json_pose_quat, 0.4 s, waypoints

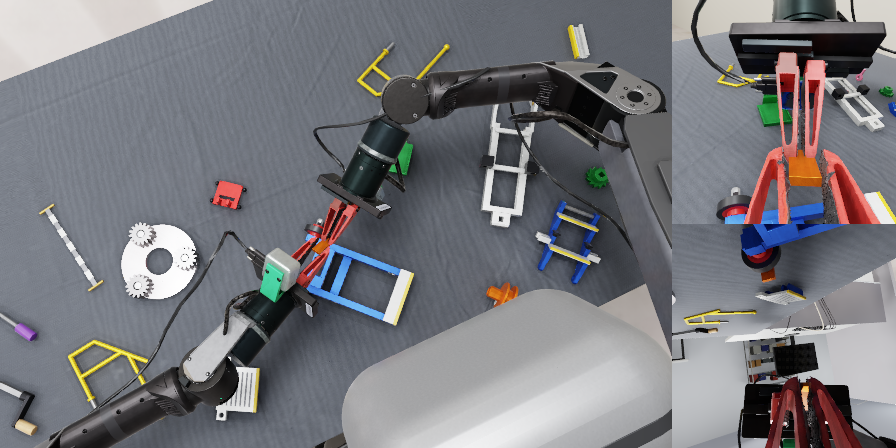R 367 4 168, -48 71 -51, -87 -47 15, 5. L 353 33 176, 43 -87 -23, -87 -47 16, 16. Camera 217 68 923, 21 -10 -97, -44 -90 0
{"right": {"position": [0.367, 0.004, 0.168], "rotation": [0.193, -0.727, 0.477, 0.454], "gripper": 0.005}, "left": {"position": [0.353, 0.033, 0.176], "rotation": [0.370, 0.698, -0.360, 0.496], "gripper": 0.016}}

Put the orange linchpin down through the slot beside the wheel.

{"right": {"position": [0.368, 0.004, 0.167], "rotation": [0.193, -0.726, 0.478, 0.456], "gripper": 0.018}, "left": {"position": [0.355, 0.034, 0.176], "rotation": [0.370, 0.697, -0.361, 0.497], "gripper": 0.000}}
